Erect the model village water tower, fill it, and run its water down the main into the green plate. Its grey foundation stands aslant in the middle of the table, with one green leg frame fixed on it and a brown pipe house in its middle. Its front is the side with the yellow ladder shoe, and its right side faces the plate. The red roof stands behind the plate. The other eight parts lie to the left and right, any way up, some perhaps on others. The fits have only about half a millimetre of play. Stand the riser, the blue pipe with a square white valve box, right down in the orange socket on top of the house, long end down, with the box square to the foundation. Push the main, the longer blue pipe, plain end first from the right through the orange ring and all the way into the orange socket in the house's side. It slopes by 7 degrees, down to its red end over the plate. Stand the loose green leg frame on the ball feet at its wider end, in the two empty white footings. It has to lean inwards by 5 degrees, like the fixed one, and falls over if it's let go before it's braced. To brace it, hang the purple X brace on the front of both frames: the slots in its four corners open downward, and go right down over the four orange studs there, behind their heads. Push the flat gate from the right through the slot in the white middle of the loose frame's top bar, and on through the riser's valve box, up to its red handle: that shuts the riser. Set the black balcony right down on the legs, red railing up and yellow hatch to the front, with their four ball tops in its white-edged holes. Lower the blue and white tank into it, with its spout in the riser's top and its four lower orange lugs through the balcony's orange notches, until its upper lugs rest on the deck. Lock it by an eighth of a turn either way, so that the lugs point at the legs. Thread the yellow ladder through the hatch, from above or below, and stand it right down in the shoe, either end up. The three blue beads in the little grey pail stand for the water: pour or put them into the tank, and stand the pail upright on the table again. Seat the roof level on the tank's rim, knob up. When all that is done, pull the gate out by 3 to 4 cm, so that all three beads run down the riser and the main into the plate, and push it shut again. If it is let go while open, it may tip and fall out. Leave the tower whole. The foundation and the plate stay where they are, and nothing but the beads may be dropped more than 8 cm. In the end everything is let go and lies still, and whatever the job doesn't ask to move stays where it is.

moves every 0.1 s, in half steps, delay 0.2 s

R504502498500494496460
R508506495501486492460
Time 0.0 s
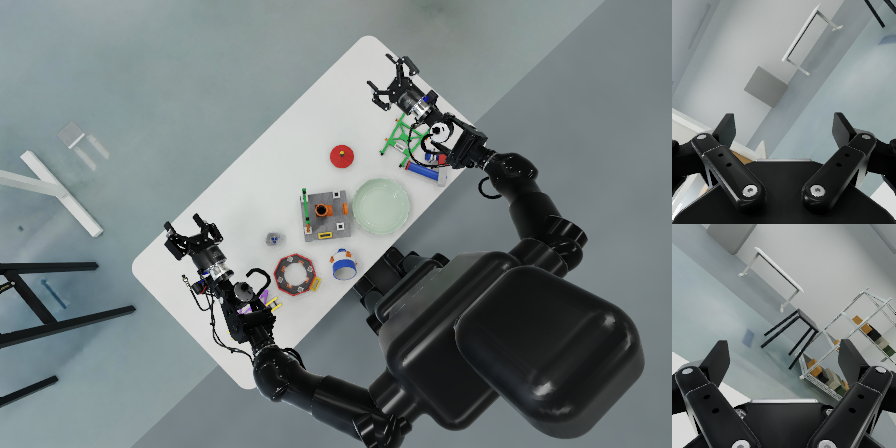C584 R527735388430500571554434553088e613715300 L393726276441500580454418466088e467704179

R523510490502476482465
R533516485501468474485
R536520460502458462495
R532528439501450452500
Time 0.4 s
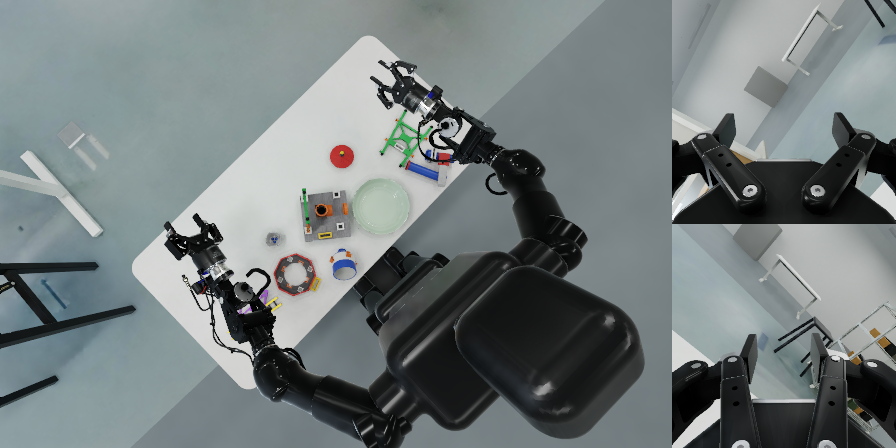C584 R530737385419508558536429561043e618711303 L393726276441500580454418466088e467704179

R542544413501446446500
R552556398498446440500
R568562395500448438500
R579556402502448440500
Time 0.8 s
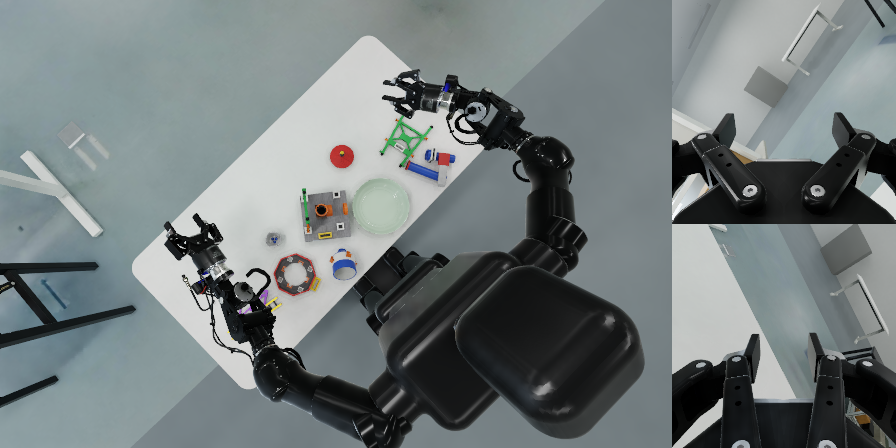C584 R537747368413542525483426566042e628700306 L393726276441500580454418466088e467704179

R596548414502448440500
R607542425502448440500
R599534442501456448500e490408525
R590530451499462454500
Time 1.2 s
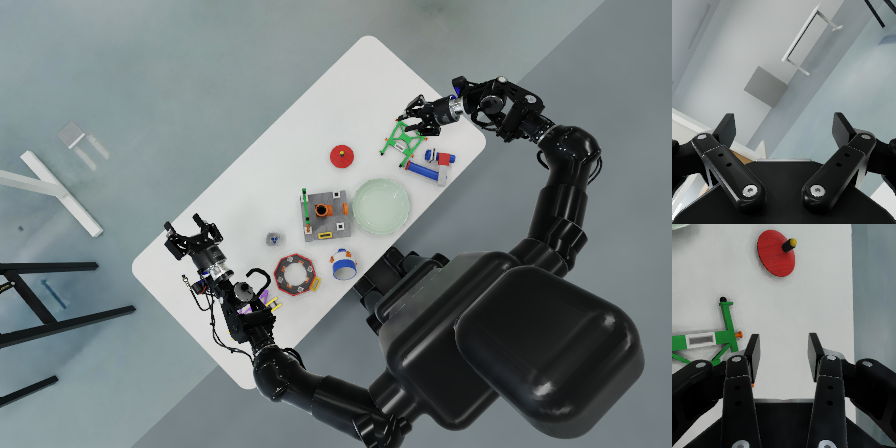C584 R551757351431573498437442552042e633689309 L393726276441500580454418466088e467704179

R580528456500468458500
R572526457498472462500
R566526453497474466500
R568528453497474466500
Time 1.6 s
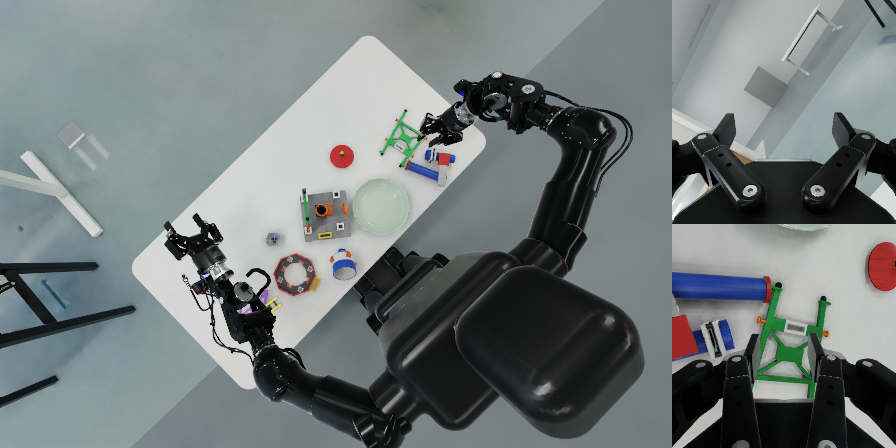C584 R570765339464591482410470531042e629673313 L393726276441500580454418466088e467704179

R565526451495474466500
R563524451495476468500
R545528463496482478500
R531534471498488484500
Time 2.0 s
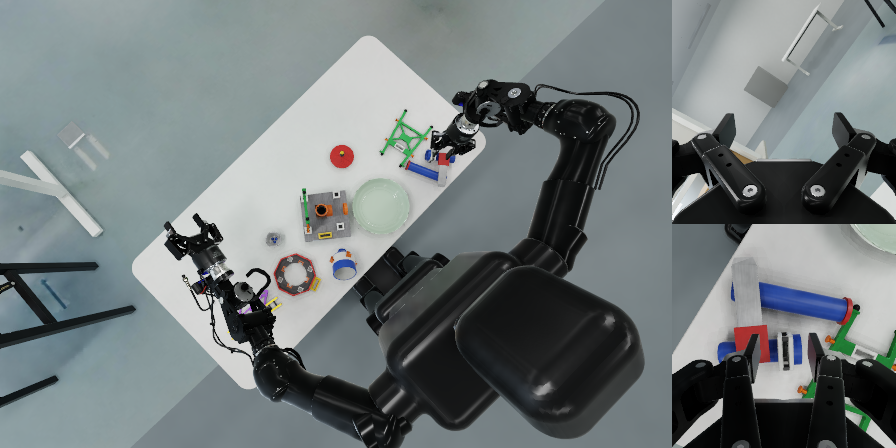C584 R583771329490596475401493515042e623667315 L393726276441500580454418466088e467704179

R514530480499494492500e469500507
R505524485e466496505
R500510498
hold
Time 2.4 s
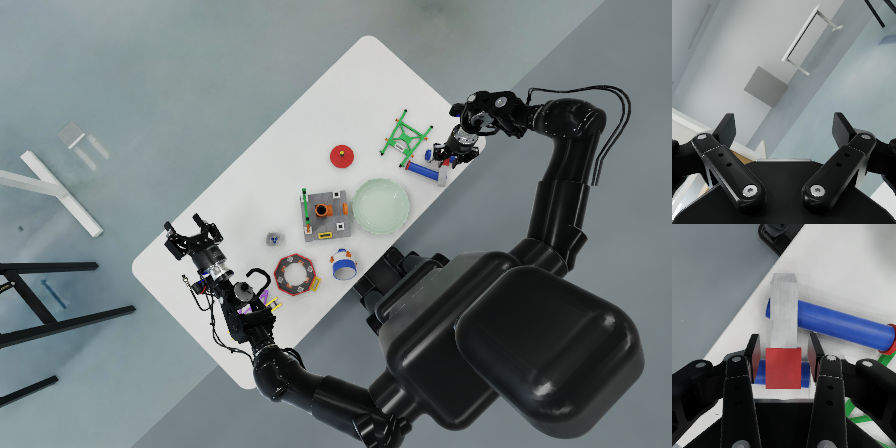C584 R587776325497596473401500510042e619667316 L393726276441500580454418466088e467704179

hold
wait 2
R500510498498502500500
R502518496494504501500
R503522492
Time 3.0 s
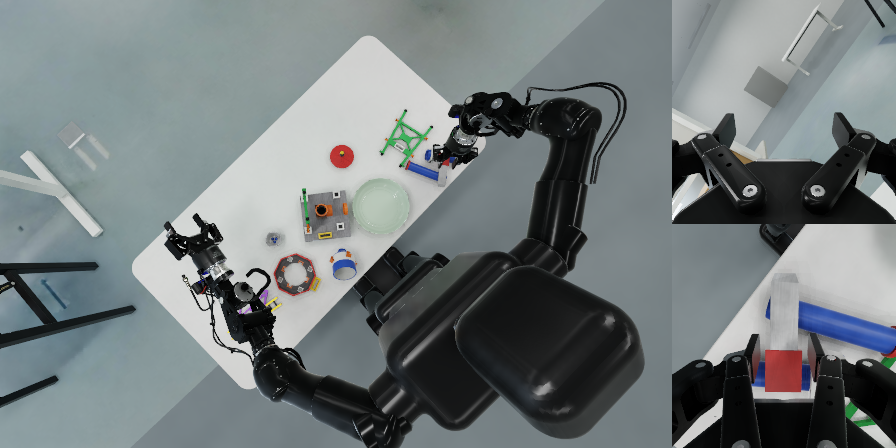C584 R587777325497596473400500510042e616667316 L393726276441500580454418466088e467704179

R501520494e472502503
R499516494e470498503
R502514498
R500514498
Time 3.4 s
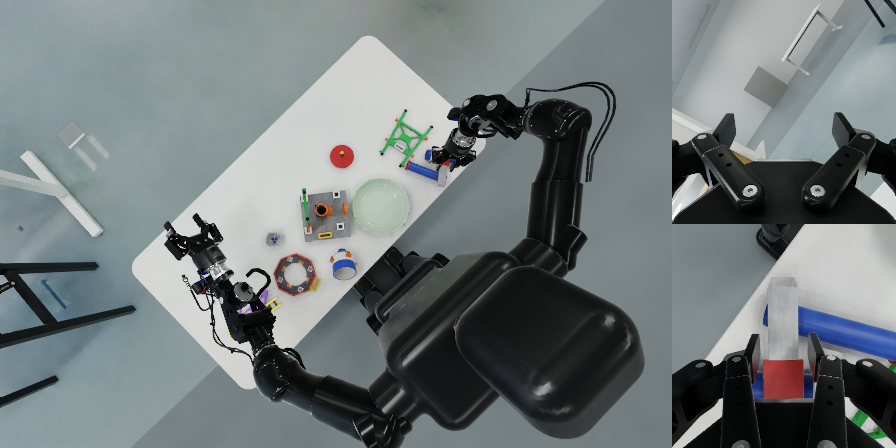C584 R587781324496596471401500512042e613669317 L393726276441500580454418466088e467704179

R502514496
R502512496
R502508498502500500460e484498502
R500504500502500500460e486494501
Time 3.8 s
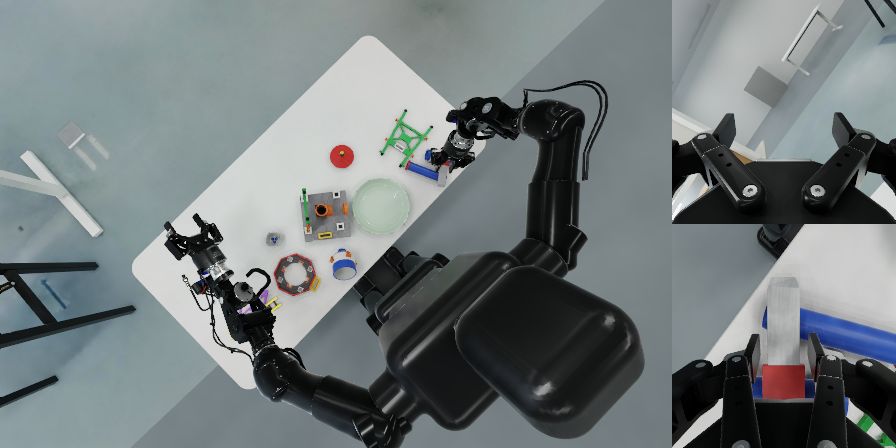C584 R587783323497596471401500511042e611670317 L393726276441500580454418466088e467704179

R502500500500500498470
R500500500500500498473
R500500500500500500473
R500500500500500500473
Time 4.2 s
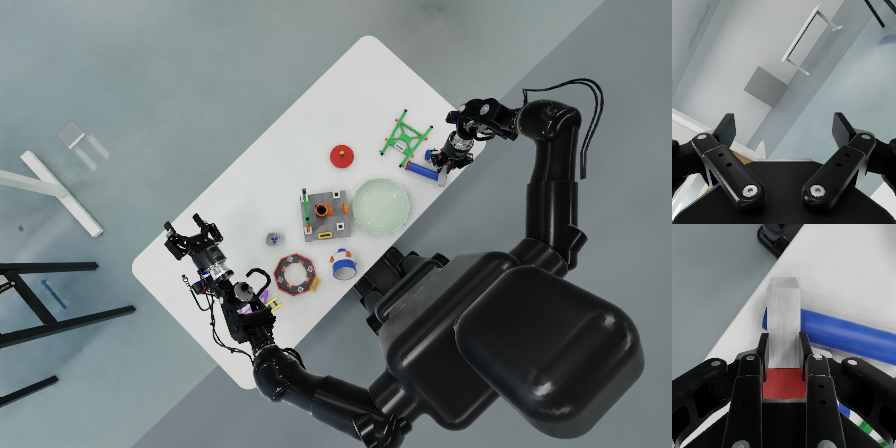C584 R587784323497596471401500512027e609669317 L393726276441500580454418466088e467704179

hold
hold
hold
hold
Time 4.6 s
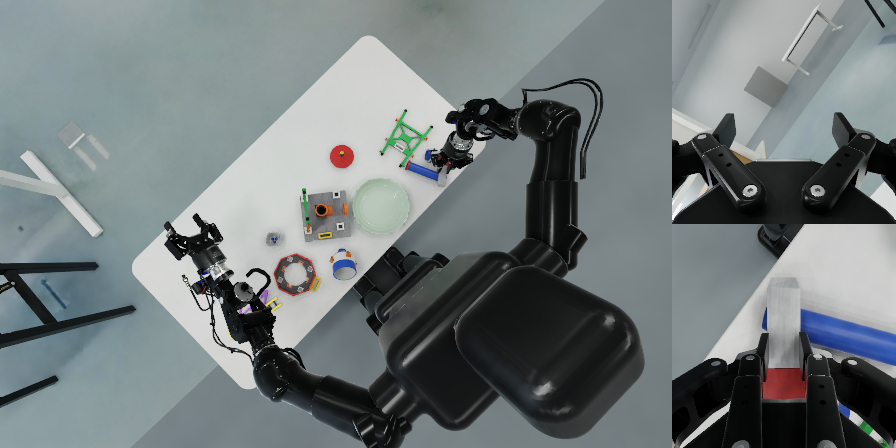C584 R587784323497596471401500511027e609669317 L393726276441500580454418466088e467704179

R500488500
R500476500
R499464506498514504490
R501458510499526508490
R504466524500546516490
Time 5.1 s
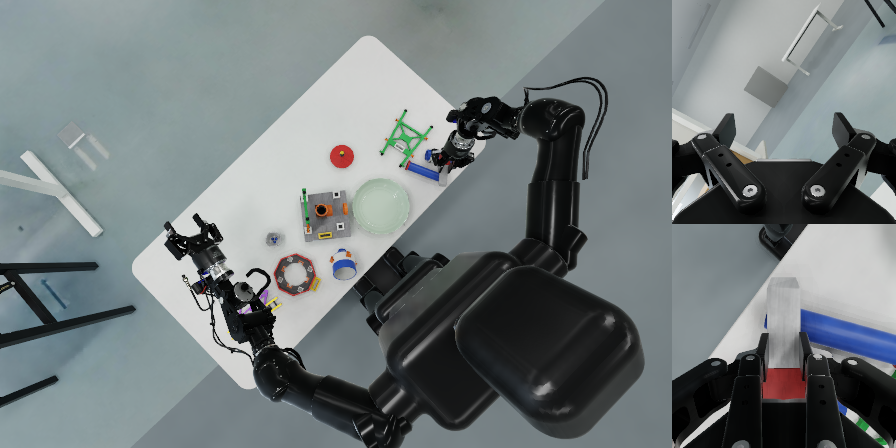C584 R587781323496596471401500513027e611667317 L393726276441500580454418466088e467704179

R503476534500562522490e553482489
R511478553500576524490e559488484
R515476565502582524490
R516476577505586526490
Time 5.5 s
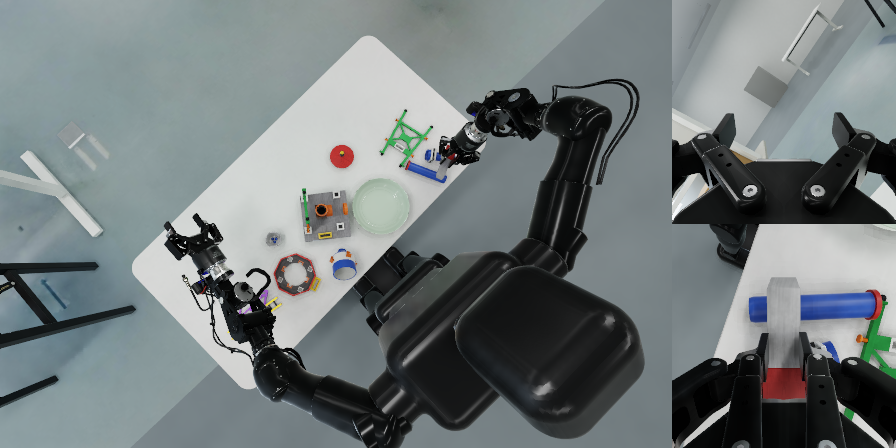C584 R587774329474593475413488547027e620663315 L393726276441500580454418466088e467704179

R514476577505586526490
R514482579504586522490
R510488577504588520490
R509500569501588512490
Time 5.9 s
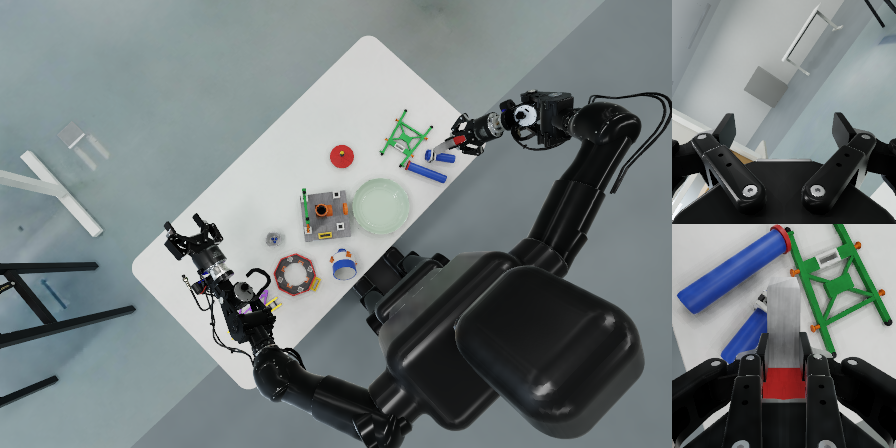C584 R590769347449585507468473591027e632662311 L393726276441500580454418466088e467704179

R510508561499586506490
R515516549494586501490
R520522540488586497490e493514507
R521526524481582496490e487518509
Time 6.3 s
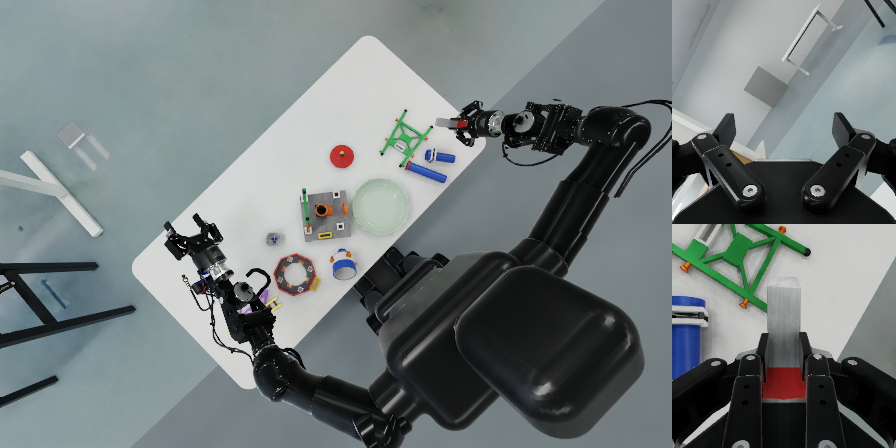C584 R595770361460583539532472591027e635663310 L393726276441500580454418466088e467704179

R522526516480582498490
R512530499476578504490
R501530492477572510490
R496532484479560514490
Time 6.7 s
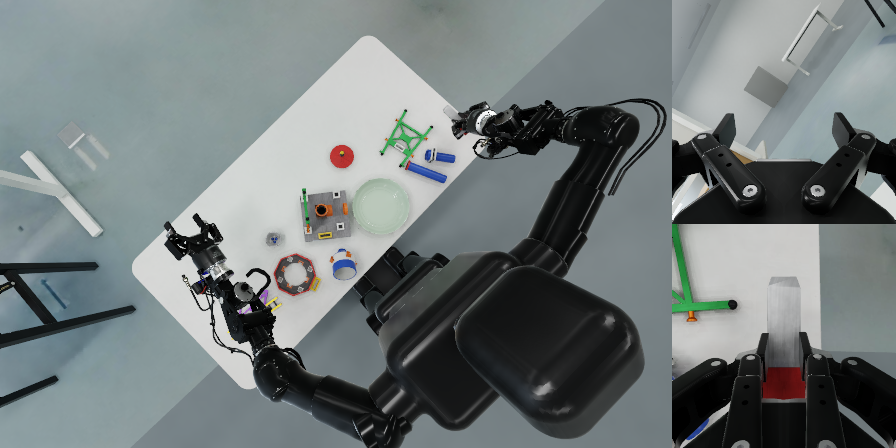C584 R600774364484589543575482564027e632665311 L393726276441500580454418466088e467704179

R494532482481552514490
R497540486487536509490
R495544490493522507490e496542502
R497538492496510504490e504540498
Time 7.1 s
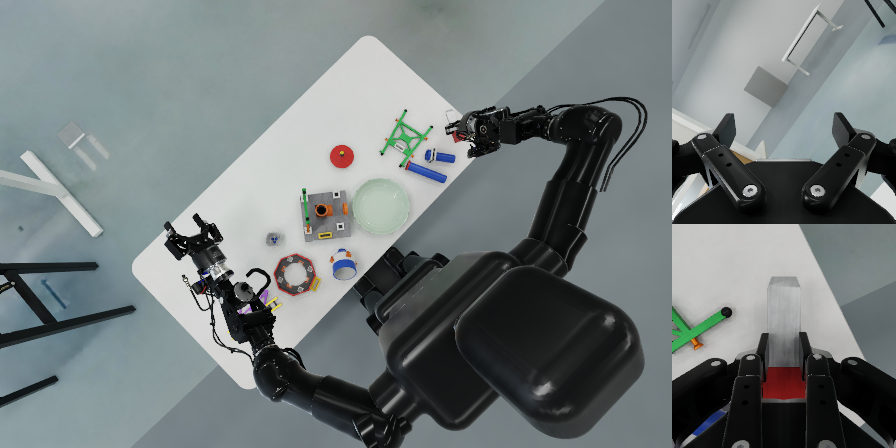C584 R600781361493593535596497529027e628670313 L393726276441500580454418466088e467704179

R501530494
R502516498
R500506500
hold
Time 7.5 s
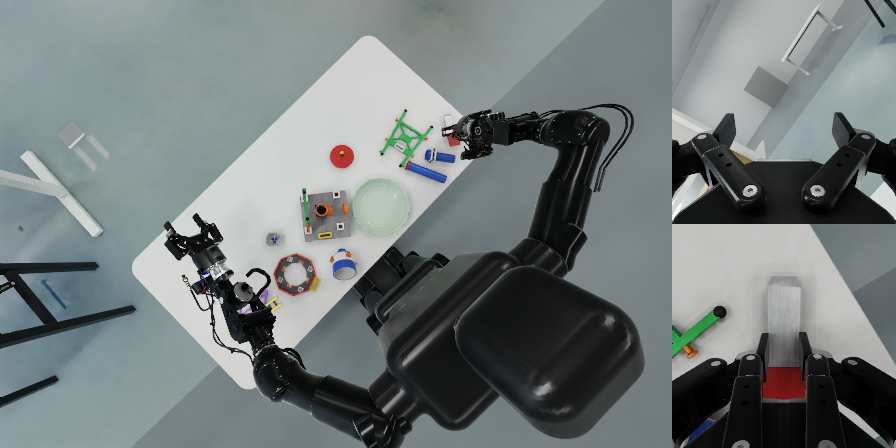C584 R599787360492594533598500522027e627676314 L393726276441500580454418466088e467704179

hold
hold
R496506498
R496512498502498500490
R498514498
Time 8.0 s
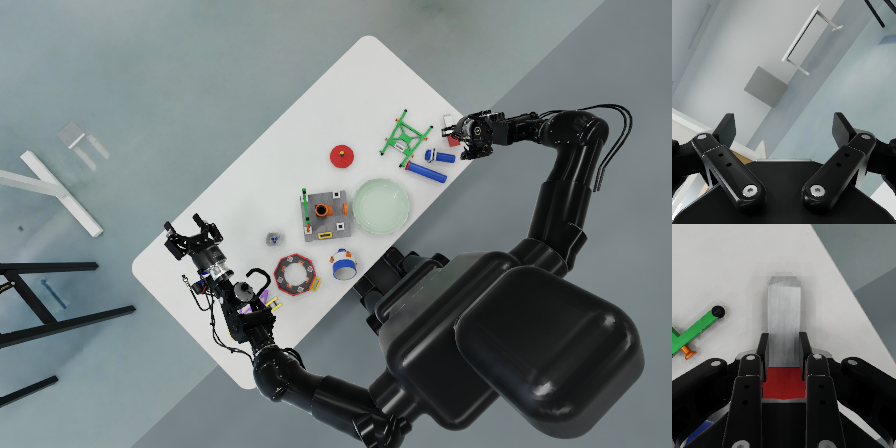C584 R599788360492594533598500522027e627676314 L393726276441500580454418466088e467704179

R500512498
R502510500e512520495
R502506500e514516495
R504504498
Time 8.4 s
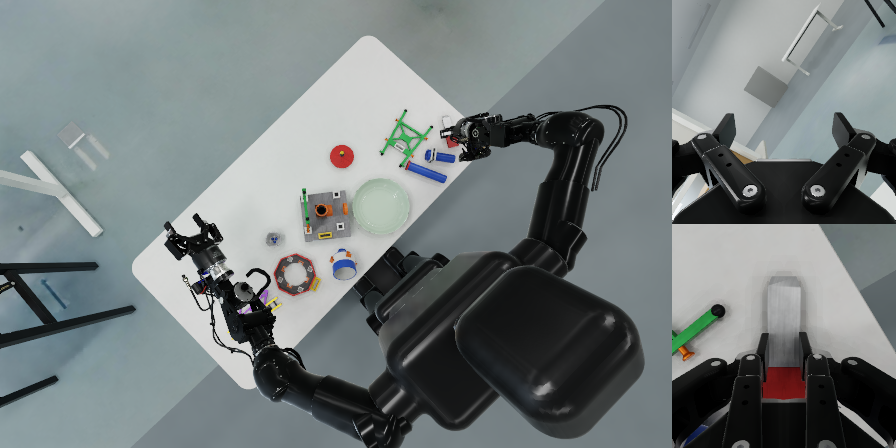C584 R598790360492594534597500523027e627678314 L393726276441500580454418466088e467704179

R504500502
hold
hold
hold
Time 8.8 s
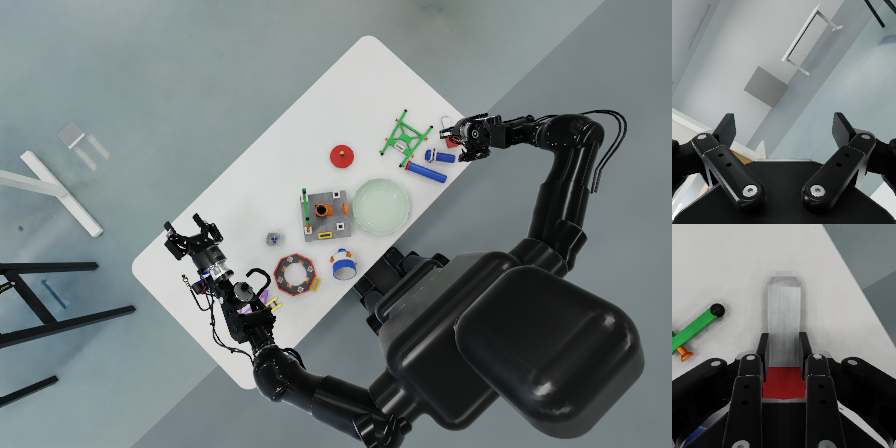C584 R599791360492594534597500523027e628680313 L393726276441500580454418466088e467704179

hold
R502500500500500500516
R502500500500500500516
R500500500500500500514
hold
R499488494
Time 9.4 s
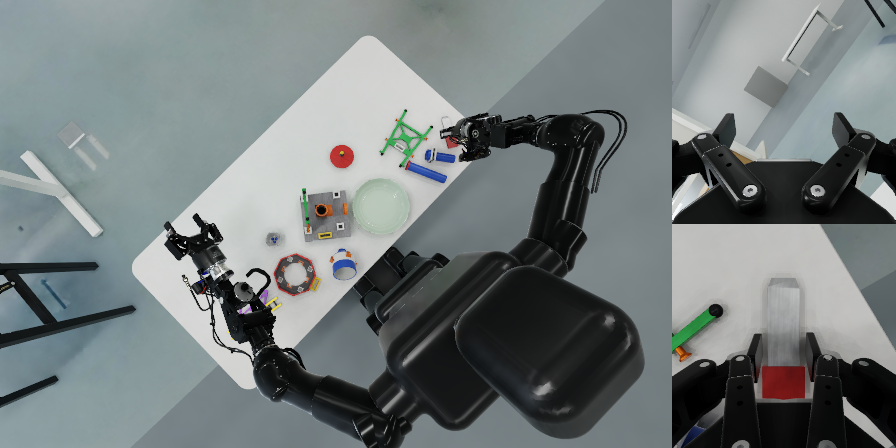C584 R599791360492594534597500523041e628679313 L393726276441500580454418466088e467704179

R499478490e525494491
R497456486500494500500e539478486
R496442480498490502500
R478442480494462505500
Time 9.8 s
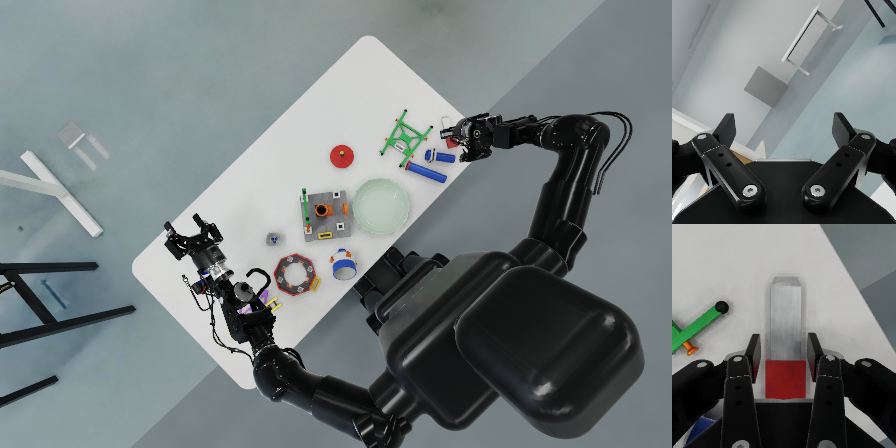C584 R599786358492594533597500524041e631677312 L393726276441500580454418466088e467704179

R460448484491438507500
R461456456484424502516
R465458431481416496516
R466476419481418488511
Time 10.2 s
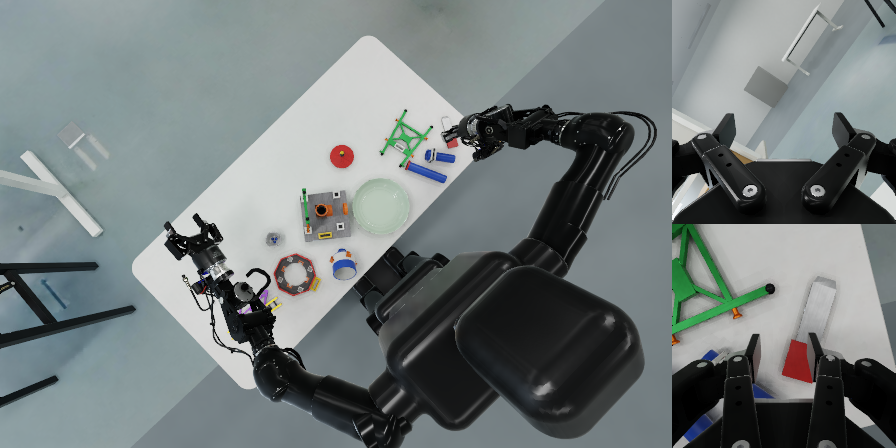C584 R592776352479596520580505560046e636671310 L393726276441500580454418466088e467704179

R464492425484424483500
R465504449492432481500
R467508475498440480500
R475518494503458486500
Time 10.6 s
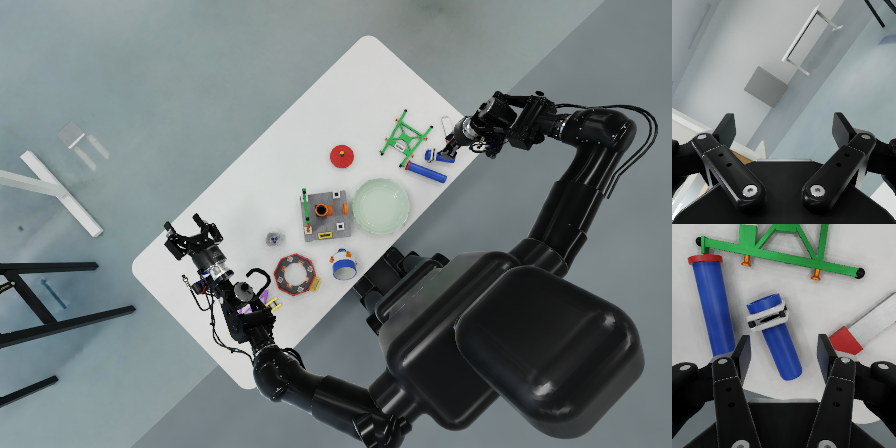C584 R586774339486599498536507593057e632669312 L393726276441500580454418466088e467704179

R478528502503472492500
R490528501502486496500e457502512
R494524499e467496509
R500512502
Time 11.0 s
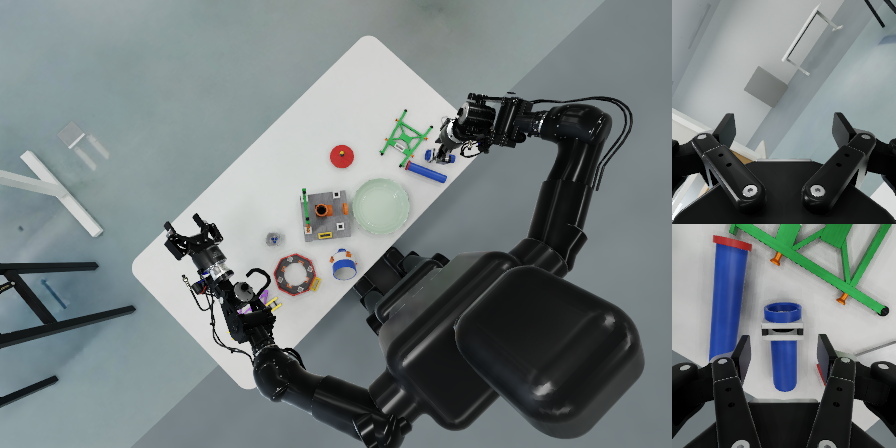C584 R582777338493600497516504599057e624671315 L393726276441500580454418466088e467704179

R498504500
hold
hold
hold
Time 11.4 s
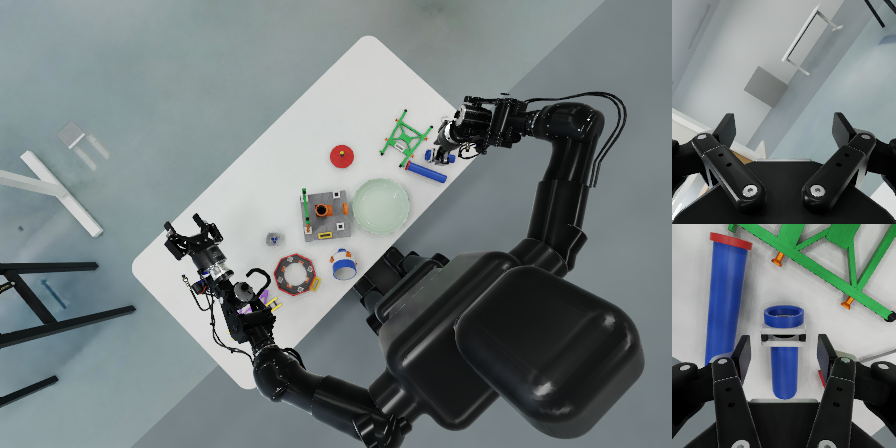C584 R582780338494600498515503599057e620671316 L393726276441500580454418466088e467704179

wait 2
R498508500
R496518498502502500500
R498528498
R498528496
R500522498
R500518500e478500504
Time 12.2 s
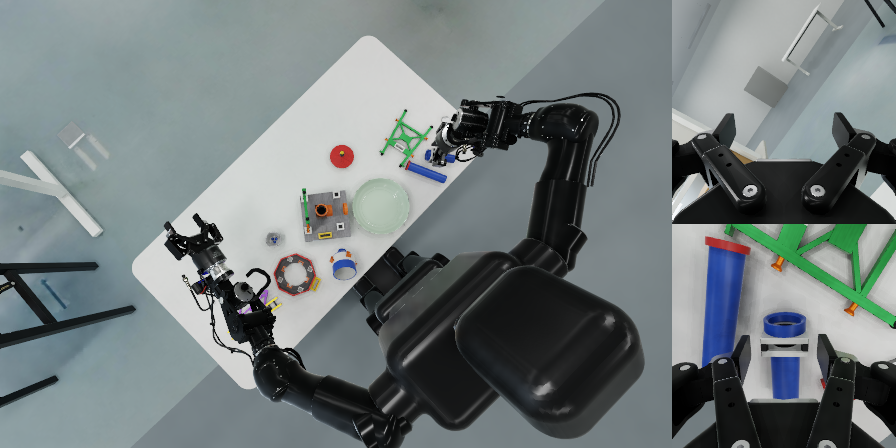C584 R581784338494600499516502599057e618672316 L393726276441500580454418466088e467704179

R500516500e476498504
R502514504
R500514502
R500512500
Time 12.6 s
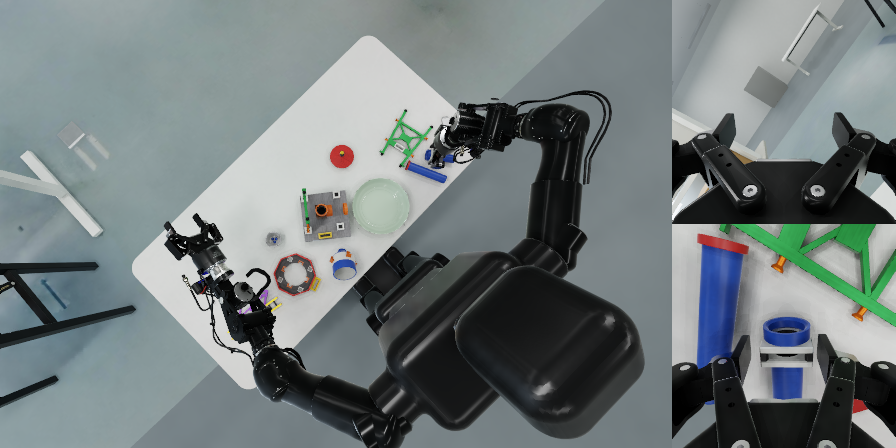C584 R580787338493600499516502599057e615674317 L393726276441500580454418466088e467704179

R502512498
R500512500
R502508500500500500460
R500504500500500500460
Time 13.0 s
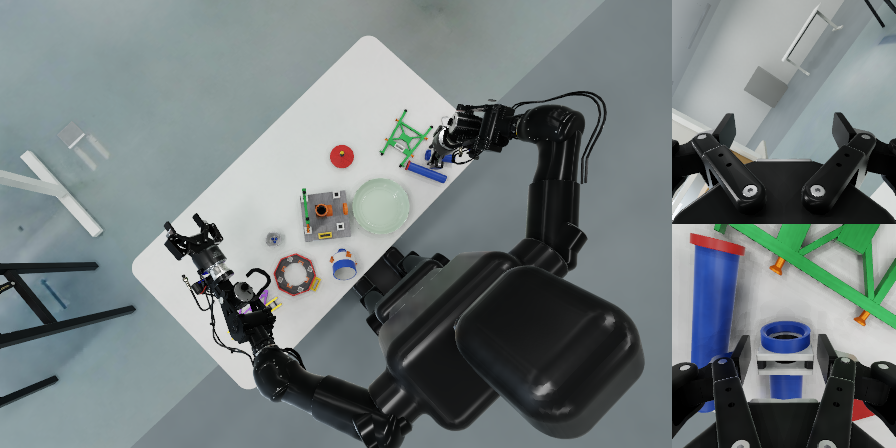C584 R580790338494600499516502599057e614675317 L393726276441500580454418466088e467704179

R502502500500500500460e492496501
R502502500500500500460
R502502500500500500460
R502502500500500500460
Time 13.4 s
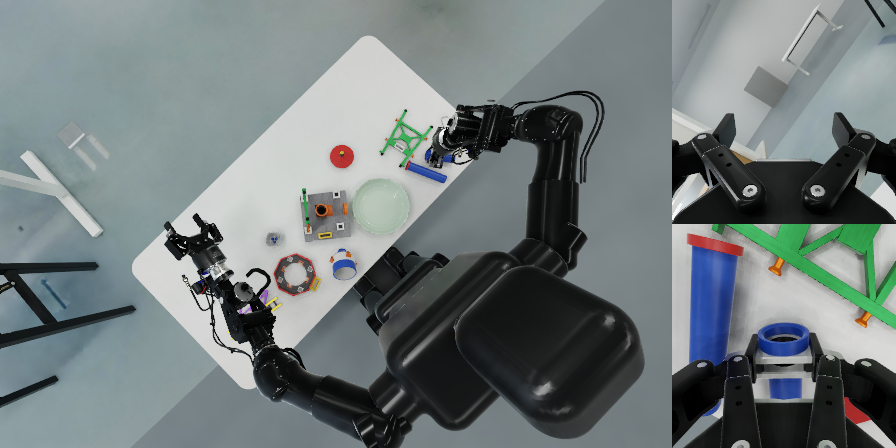C584 R580790338493600498516503599041e613675317 L393726276441500580454418466088e467704179

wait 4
R500490500
R500478498
R490456499500500504490
R482442500501498508490
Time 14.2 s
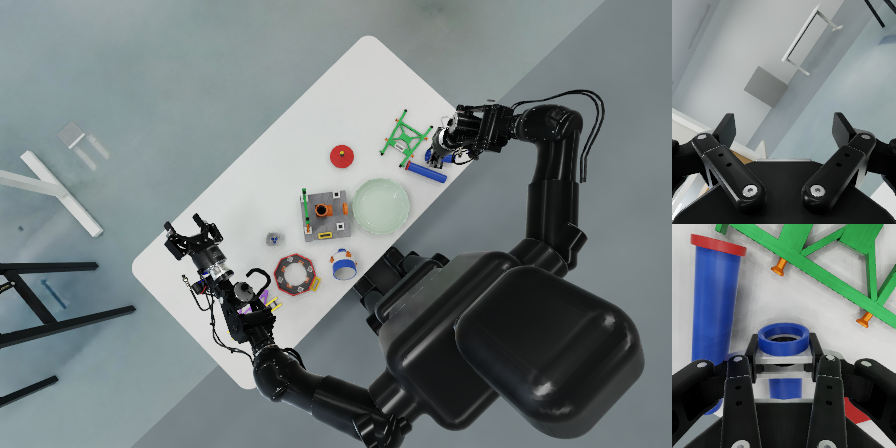C584 R580788337493600498516503599041e614673317 L393726276441500580454418466088e467704179

R455430496504496520490
R431424489505494528490
R409418477506492540490
R398414468507492546490
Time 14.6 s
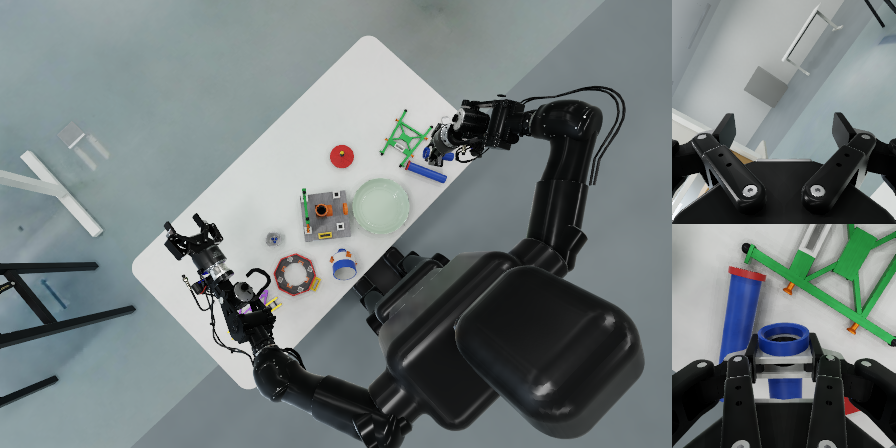C584 R572775336482598499513503599041e620667315 L393726276441500580454418466088e467704179

R393424458505490554490
R385434453504488562490
R388448449502484564490
R390454445503482566490
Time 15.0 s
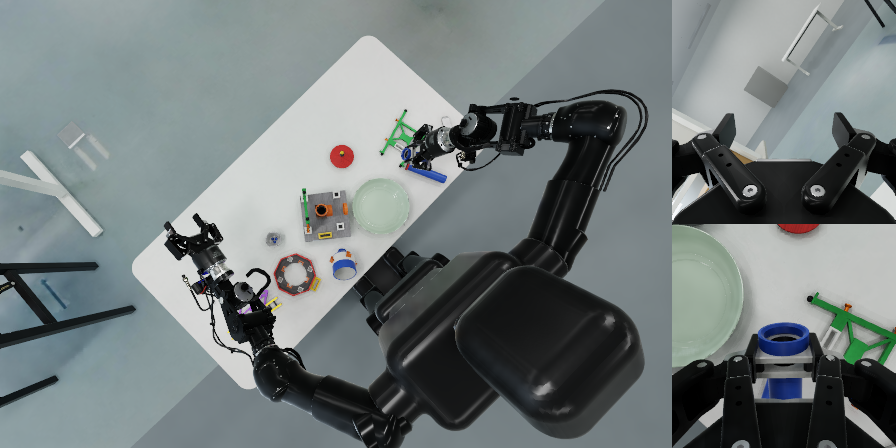C584 R549760328445584501504502600041e626665314 L393726276441500580454418466088e467704179

R395456434503478566490
R400456426502474564490
R403458417504476560490
R407460411504478556490
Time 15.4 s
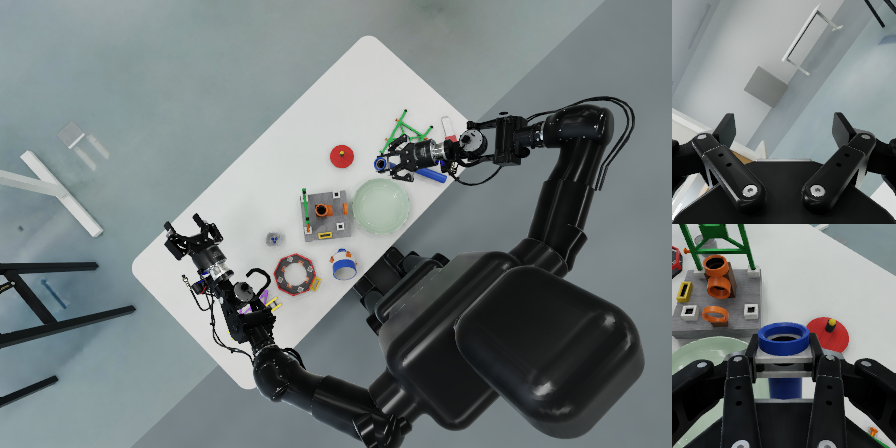C584 R529750318415553493490498599041e624671315 L393726276441500580454418466088e467704179

R402464409497486547490
R397468418492494541490
R394470426489500531490e436584482
R395478434486506521490e437578474
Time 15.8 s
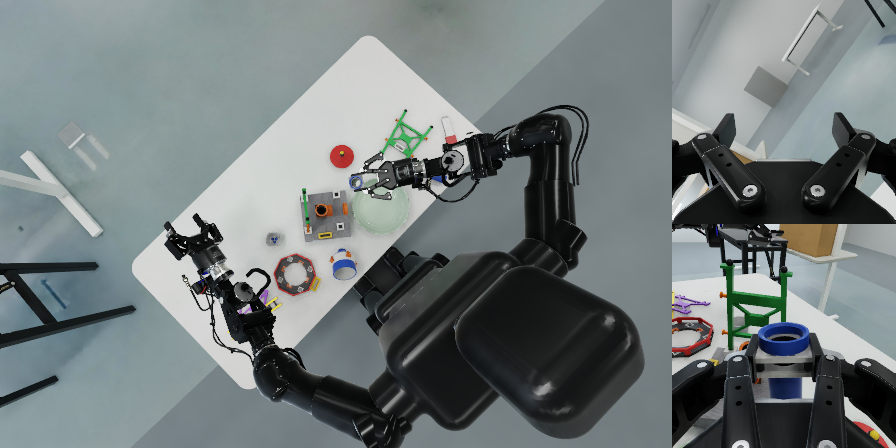C584 R506741300403514482481490598041e610687315 L393726276441500580454418466088e467704179

R407486451483510514490
R419498454483508510490
R453524475490506505490
R481544488
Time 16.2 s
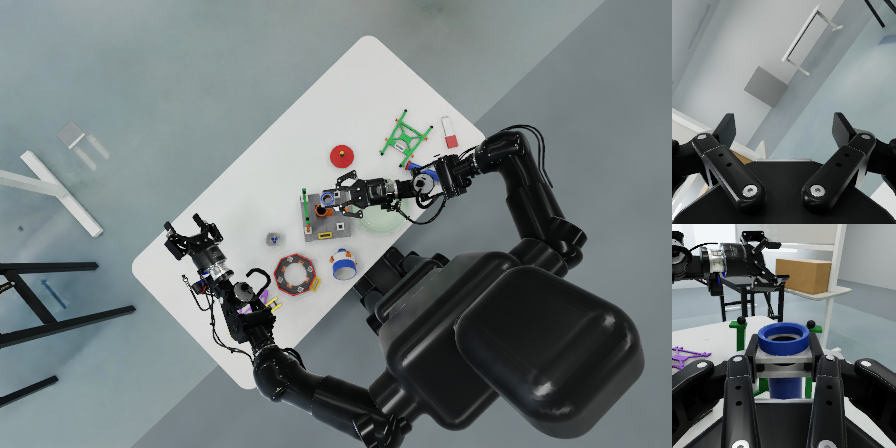C584 R487738289401501487487499599041e599700310 L393726276441500580454418466088e467704179

R498544500
R500530498e504528483
R500514500e509520489
R500508502
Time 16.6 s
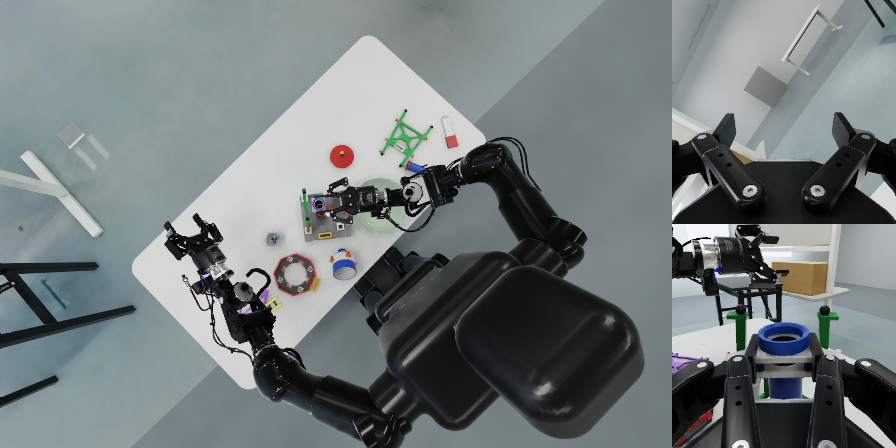C584 R484745287401500487487500599041e594706306 L393726276441500580454418466088e467704179

hold
hold
hold
hold
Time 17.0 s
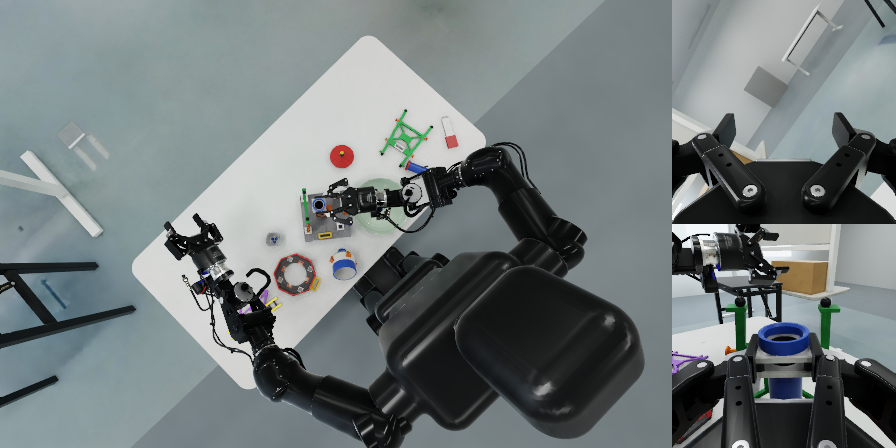C584 R484746288401500488488500599041e595708305 L393726276441500580454418466088e467704179

R502504500498498496506
R504510498497498494500
R502510502
R502510502
R500512502
R500512498
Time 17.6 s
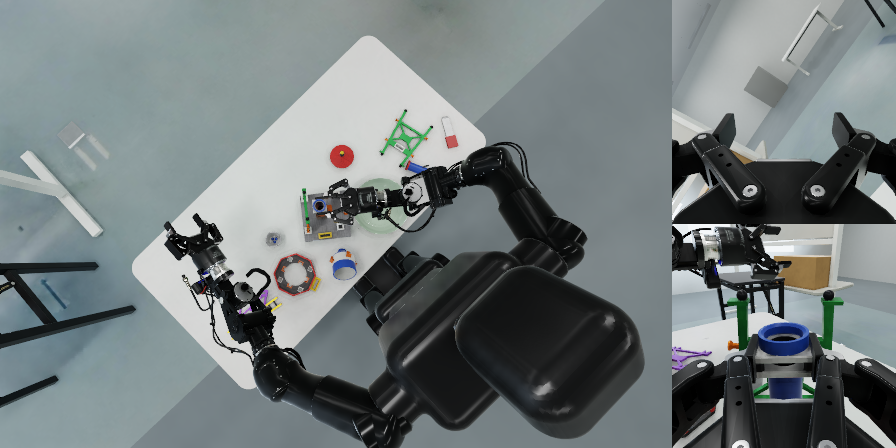C584 R485747287401503487487501599041e595708305 L393726276441500580454418466088e467704179

R500512500e507516489
R502514502e509518489
R502514504
R500510504
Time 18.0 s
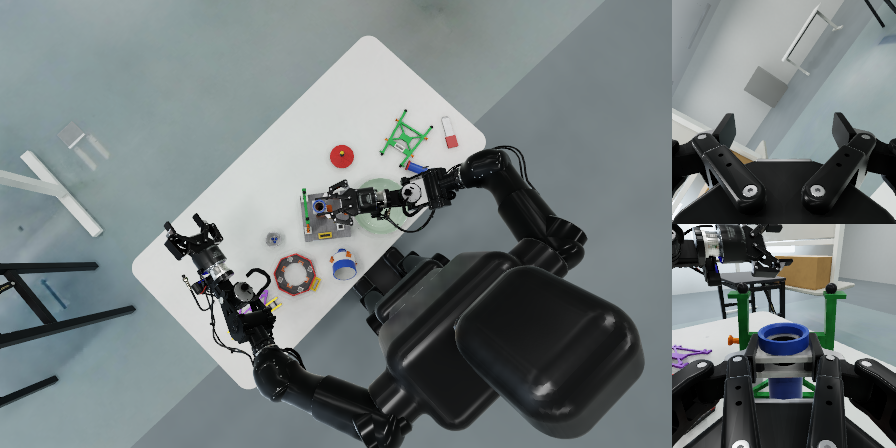C584 R485750287401503486486501599041e595710304 L393726276441500580454418466088e467704179

R500508502
R500508502
R500508502
R500510502
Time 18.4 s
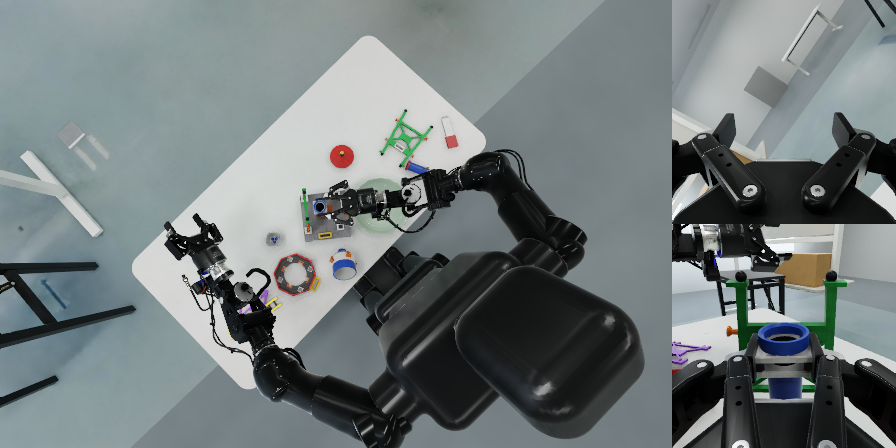C584 R485751287401503487487501599041e595712303 L393726276441500580454418466088e467704179

R500510502
R502508504e505508493
R502510504e508508495
R502510504
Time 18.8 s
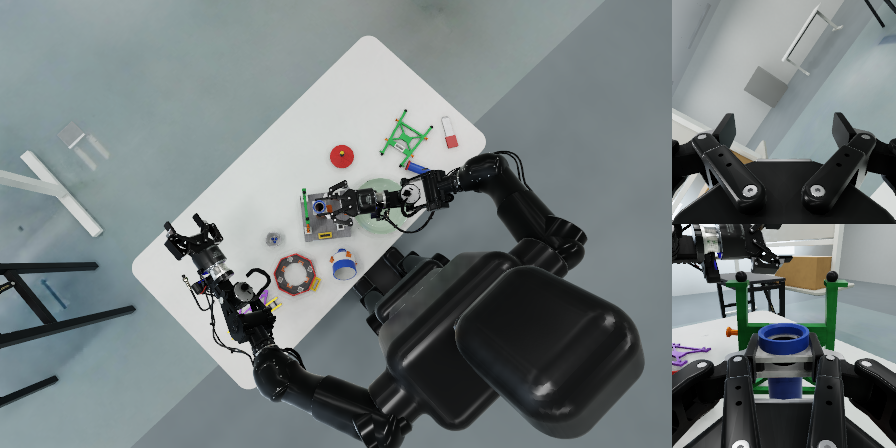C584 R484751287401501487487501599041e595712302 L393726276441500580454418466088e467704179

R502508502
R502508502
R502508502
R502508502
